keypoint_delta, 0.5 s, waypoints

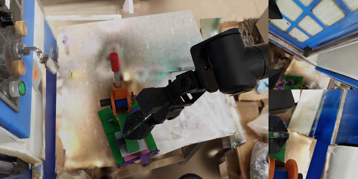R -12 874 220, -56 77 -30, -45 3 89, 11. L -209 511 -73, -32 84 44, 81 0 59, 108. Camera 1039, 0 93 37, 100 0 0

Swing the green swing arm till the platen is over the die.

R489500496493499511503498492 L500500500504500503496500497
